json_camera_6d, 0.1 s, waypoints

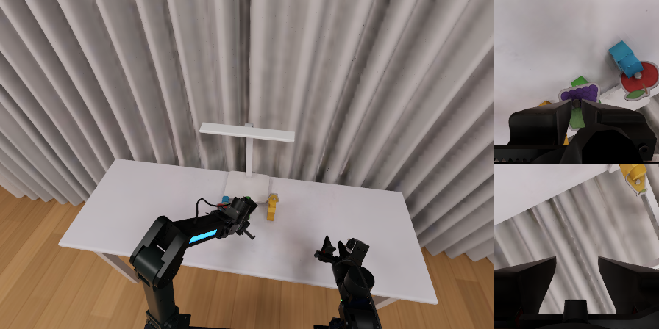R 280 252 780, 5 -53 84, -89 -40 -21, 48. L -29 227 957, 16 18 97, -74 -63 24, 10. Camera 983, 1 -65 -76
{"right": {"position": [0.280, 0.252, 0.780], "rotation": [-0.450, 0.743, 0.495, -0.892, -0.404, -0.205], "gripper": 0.048}, "left": {"position": [-0.029, 0.227, 0.957], "rotation": [-0.658, 0.752, -0.031, -0.736, -0.634, 0.237], "gripper": 0.010}}

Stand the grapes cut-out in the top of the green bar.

{"right": {"position": [0.279, 0.252, 0.781], "rotation": [-0.455, 0.742, 0.492, -0.890, -0.405, -0.211], "gripper": 0.048}, "left": {"position": [-0.028, 0.193, 0.956], "rotation": [-0.488, 0.864, 0.123, -0.846, -0.503, 0.175], "gripper": 0.000}}
